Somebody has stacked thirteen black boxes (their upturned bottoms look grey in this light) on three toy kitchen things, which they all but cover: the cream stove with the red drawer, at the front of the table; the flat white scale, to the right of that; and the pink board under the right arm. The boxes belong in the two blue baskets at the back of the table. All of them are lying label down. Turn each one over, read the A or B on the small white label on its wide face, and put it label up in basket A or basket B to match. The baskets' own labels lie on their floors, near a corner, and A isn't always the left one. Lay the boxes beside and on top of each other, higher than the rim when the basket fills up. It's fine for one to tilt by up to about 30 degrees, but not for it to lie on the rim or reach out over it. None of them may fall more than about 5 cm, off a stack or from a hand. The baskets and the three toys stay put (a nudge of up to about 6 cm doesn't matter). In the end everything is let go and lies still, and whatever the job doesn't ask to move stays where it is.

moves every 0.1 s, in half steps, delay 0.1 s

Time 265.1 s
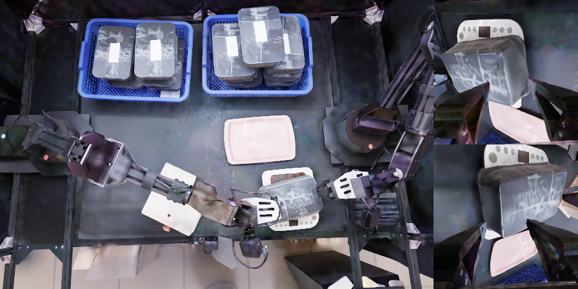C578 R576716264448584486418446479054 L540719254553585503415553496053

L502488490
L500488492
L502486496
L502488498
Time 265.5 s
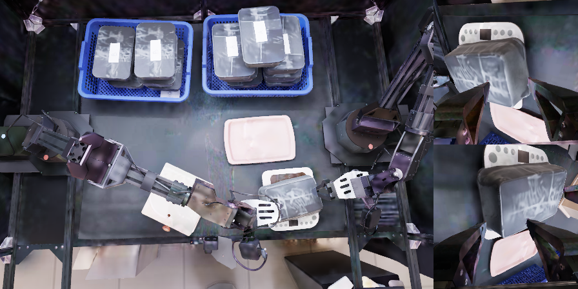C578 R576716264448584486418446479054 L540718253553584503416553497053

L502490500
L502490502
L502492502
L500492502
L502496502
hold
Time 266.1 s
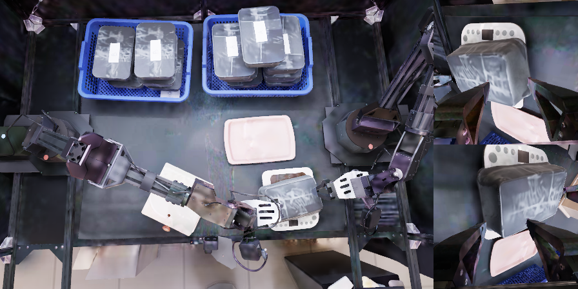C578 R576715264448584486418446479054 L541717253554584502416554497053

hold
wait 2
R496506496 L502506502
R494514494 L508512502500502500500
R492518494 L508518500
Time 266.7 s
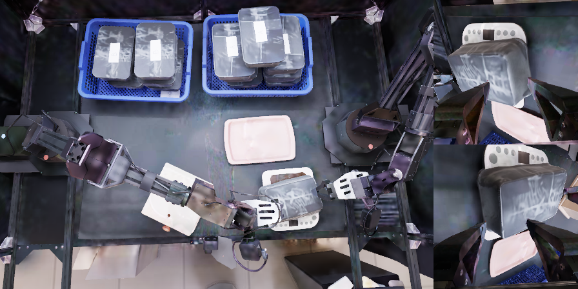C578 R576716263448584485419446479054 L541717253555584502416555497053

R490520494 L512528505
R488516495502504500500 L512538509502502504500
R488514499 L514534509
R486508499 L514530511
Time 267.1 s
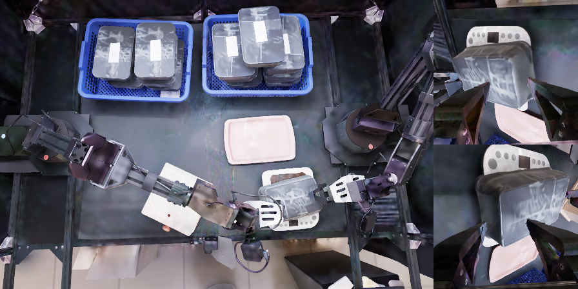C578 R574719261448584486419446479054 L543717252556583501417556497053

R484502497 L513530513
R486496497498502502500 L515522523
R486490493 L515514529502498502500
R486486489496500504500 L514508537502496500500
